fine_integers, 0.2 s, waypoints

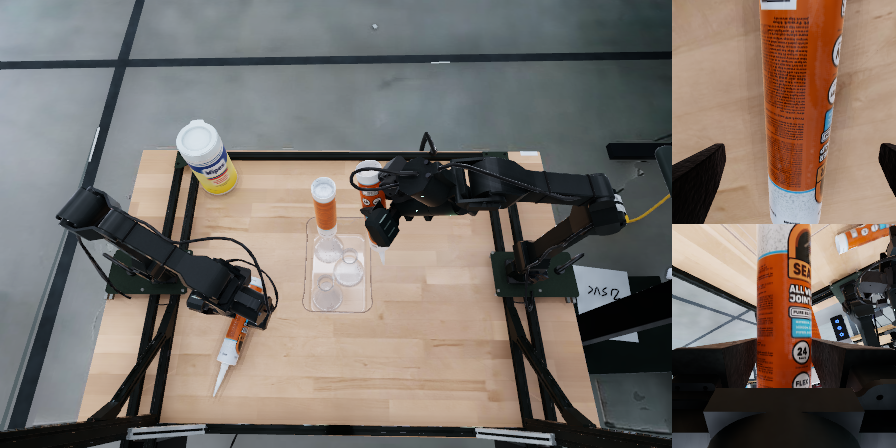R 51 -60 332, 28 69 -67, -82 53 20, 47. L -125 252 79, -13 4 -99, -26 -96 0, 79. Camera -290 1 1029, 39 1 -92, 0 -100 -1
5075,-6001,33177,-10620,21733,7134,4659,-12487,25237,7921,-30857,4117,2106,7859

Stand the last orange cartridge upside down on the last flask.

3462,-4776,35915,-11063,19879,7530,160,-12478,25256,7930,-30853,4099,2089,7966
